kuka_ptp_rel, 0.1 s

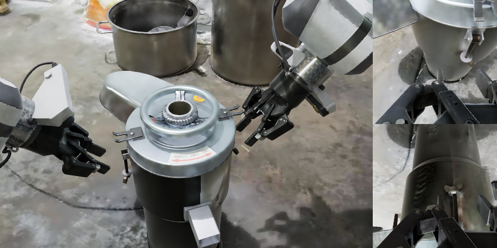R joints -44 63 37 -122 6 156 -128, 455 -175 -122, -17 65 -75, -97 -24 0, 48. L joints 54 72 -44 -145 -11 198 -63, 400 136 -115, 17 -63 -76, -97 -24 -2, 48. Camera -130 -3 428, 75 -5 -66, -8 -100 -1

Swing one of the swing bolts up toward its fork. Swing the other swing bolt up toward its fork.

R: GRIP(47.6)
L: PTP_REL {A1 -0.31, A2 -0.28, A3 0.09, A4 0.11, A5 0.12, A6 -0.24, A7 -0.20}
